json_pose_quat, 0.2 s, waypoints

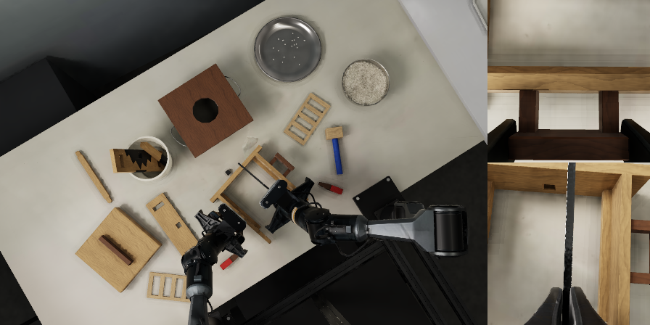R 223 -45 122, 45 13 -88, 32 -95 2, 4. L 226 102 61, 13 -41 -90, -95 -30 -1, 64. Camera 247 52 1331, 8 -5 -100, -52 -86 0
{"right": {"position": [0.223, -0.045, 0.122], "rotation": [0.027, -0.957, -0.160, -0.239], "gripper": 0.004}, "left": {"position": [0.226, 0.102, 0.061], "rotation": [0.128, 0.786, -0.577, 0.179], "gripper": 0.064}}

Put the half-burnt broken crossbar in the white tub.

{"right": {"position": [0.257, -0.048, 0.127], "rotation": [0.015, -0.959, -0.150, -0.239], "gripper": 0.000}, "left": {"position": [0.226, 0.104, 0.061], "rotation": [0.132, 0.773, -0.596, 0.176], "gripper": 0.053}}
